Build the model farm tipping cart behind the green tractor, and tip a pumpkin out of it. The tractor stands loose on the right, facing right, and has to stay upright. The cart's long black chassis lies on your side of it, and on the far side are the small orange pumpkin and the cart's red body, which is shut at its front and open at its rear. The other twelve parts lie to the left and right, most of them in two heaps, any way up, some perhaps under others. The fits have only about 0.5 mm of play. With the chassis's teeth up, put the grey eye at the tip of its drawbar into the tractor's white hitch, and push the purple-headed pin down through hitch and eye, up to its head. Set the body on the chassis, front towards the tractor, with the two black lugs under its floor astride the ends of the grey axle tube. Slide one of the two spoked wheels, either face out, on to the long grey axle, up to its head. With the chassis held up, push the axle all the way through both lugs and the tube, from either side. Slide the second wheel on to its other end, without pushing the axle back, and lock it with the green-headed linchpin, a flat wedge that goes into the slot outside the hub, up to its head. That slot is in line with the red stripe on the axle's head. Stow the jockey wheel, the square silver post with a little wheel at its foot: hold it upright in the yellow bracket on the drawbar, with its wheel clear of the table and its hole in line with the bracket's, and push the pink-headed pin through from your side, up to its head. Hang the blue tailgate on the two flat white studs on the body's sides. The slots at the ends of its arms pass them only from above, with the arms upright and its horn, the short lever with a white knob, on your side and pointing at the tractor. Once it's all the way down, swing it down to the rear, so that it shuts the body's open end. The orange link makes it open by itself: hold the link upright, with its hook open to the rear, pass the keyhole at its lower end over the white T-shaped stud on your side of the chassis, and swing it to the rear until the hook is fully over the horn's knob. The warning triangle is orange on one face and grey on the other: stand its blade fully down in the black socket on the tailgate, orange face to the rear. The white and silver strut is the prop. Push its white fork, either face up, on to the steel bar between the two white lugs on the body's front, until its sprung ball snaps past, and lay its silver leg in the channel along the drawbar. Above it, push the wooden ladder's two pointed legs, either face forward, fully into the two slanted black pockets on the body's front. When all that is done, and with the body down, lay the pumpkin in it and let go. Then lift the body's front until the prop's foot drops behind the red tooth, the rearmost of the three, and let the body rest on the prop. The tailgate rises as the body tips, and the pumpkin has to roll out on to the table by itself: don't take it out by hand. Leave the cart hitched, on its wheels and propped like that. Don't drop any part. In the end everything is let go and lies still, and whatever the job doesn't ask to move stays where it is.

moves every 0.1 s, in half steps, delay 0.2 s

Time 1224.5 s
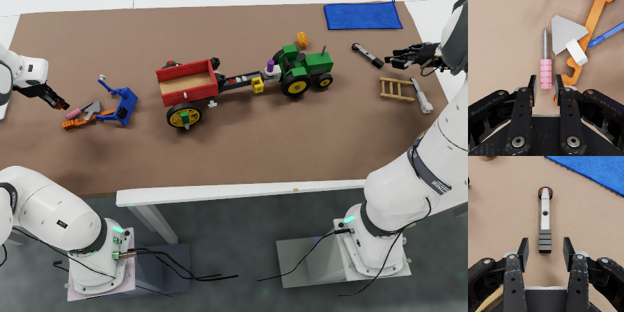C563 R639711456451565558577501564045e614591348 L366710402517597518570501429026e363597283

R496492496
R496492496
R496492496
R496492496
R496492496
R496494496
R496496494
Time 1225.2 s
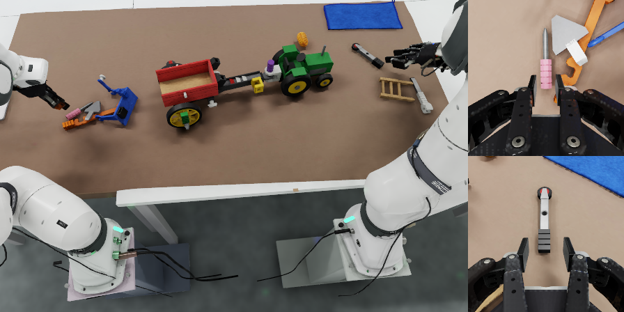C563 R640711456451565558577500564045e615591348 L366710402517597518570501429026e363597283

R496500494
R496502494
R498502494
R498502498
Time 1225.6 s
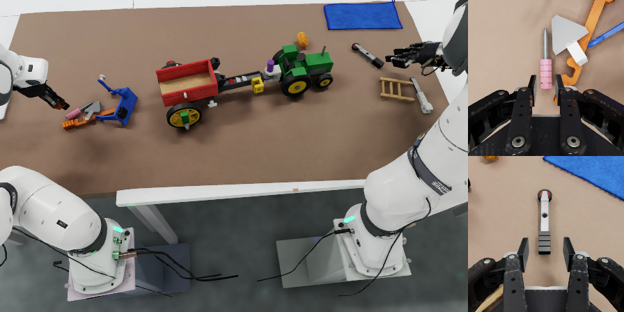C563 R639710456451564559577500564045e615591347 L366710402517597518570501429026e363597283

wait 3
R500508502
R498514504
R495526508
R493540512
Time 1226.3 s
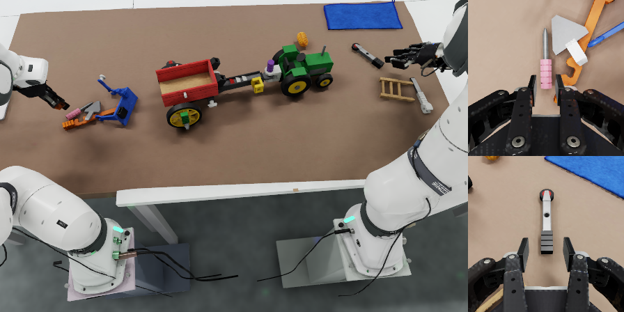C563 R639710455450564559577501564045e615591347 L366710402517597518570501429026e363597283

R495550514
R499560516
R503556514496498496500
R505556514496498494500
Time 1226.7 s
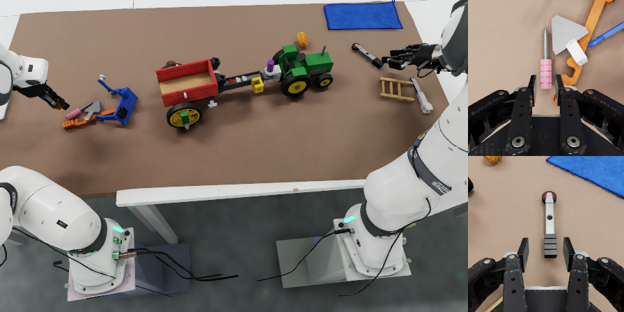C563 R636713456450563560577501563045e614591348 L366710402517597518570501429026e363597283

R507550518
R509544521
R511538521
R513538523
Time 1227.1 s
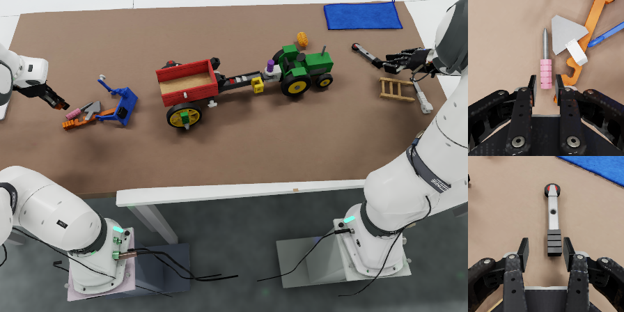C563 R635717456450564559577501564045e614593351 L366710402517597518570501429026e363597283

R512538525
R512538525
R513538523
R513538523
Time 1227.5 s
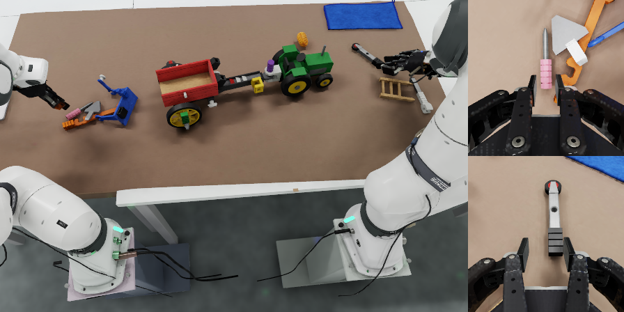C563 R634719456450564559577501564045e613594353 L366710402517597518570501429026e363597283

R513532523
R513530521
R513528521
R513524521
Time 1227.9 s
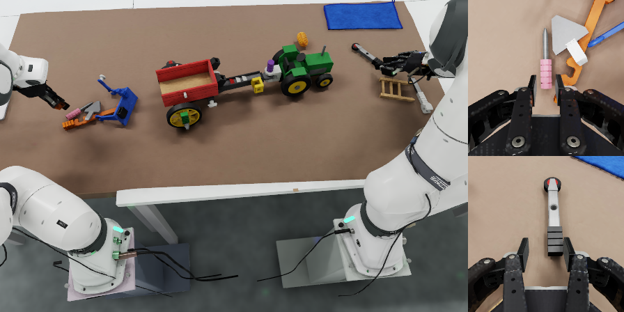C563 R634721456451564559577501564045e613594355 L366710402517597518570501429026e363597283

R513524519
R511522517
R507522510
R504516504
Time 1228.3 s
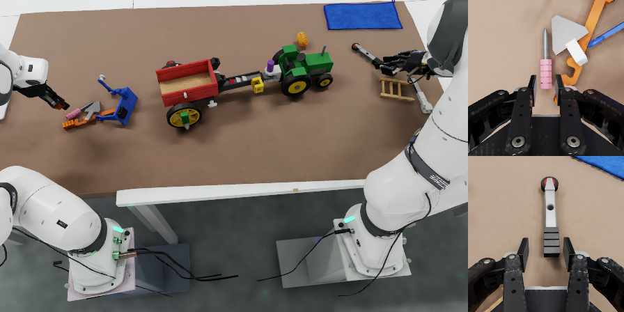C563 R635722458451564559577500564045e613595356 L366710402517597518570501429026e363597283

R502508500
hold
R498492498
R498492496
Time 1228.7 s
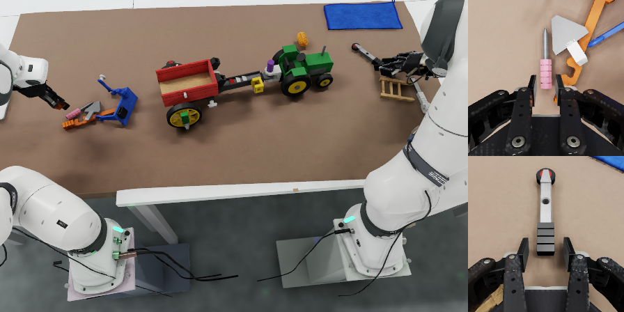C563 R636725459451565558577500564045e612597360 L366710402517597518570501429026e363597283

R498492496
R498492496
R498492496
R498492496
R496492496
R496492496
R496492496502500502460
R496494496502500502460
R496498494500500502460
R496500494500500502471
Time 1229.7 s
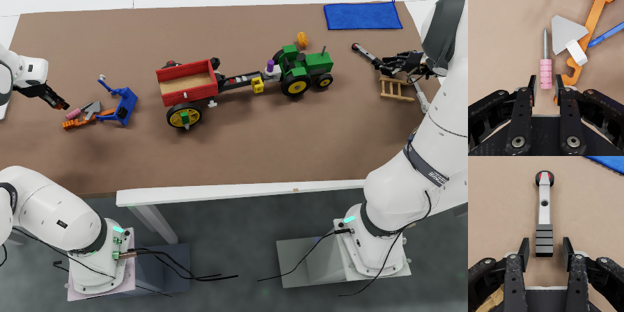C563 R636724460451565558577500564036e612597360 L366710402517597518570501429026e363597283

R498500494500500500479
R498500496500500500479
R498500498500500500479
hold
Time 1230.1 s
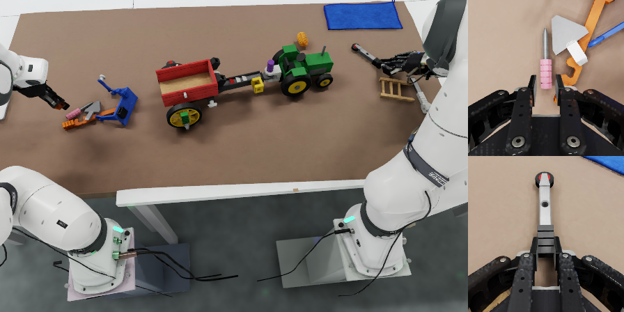C563 R636724459451565558577500564021e612597359 L366710402517597518570501429026e363597283

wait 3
R500492502
R500484502
R500464502
R500444500
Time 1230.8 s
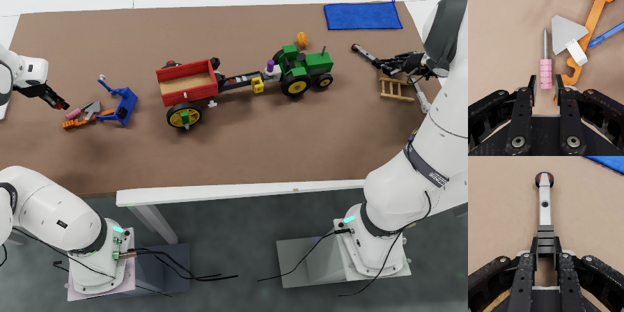C563 R636724459451564559577500564021e613596358 L366710402517597518570501429026e363597283

R496426496492502495490
R493414490485502491490
R487418489481504489490
R479426489479504489490
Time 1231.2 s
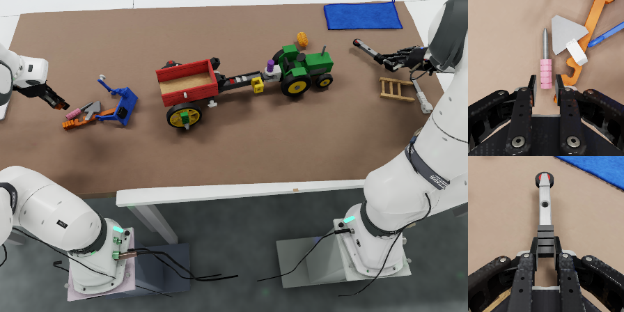C563 R636717460451565558576499565021e613594354 L366710402517597518570501429026e363597283

R475440488479504487490
R477452488477504486490
R479458489477506484490
R481456491477506484490
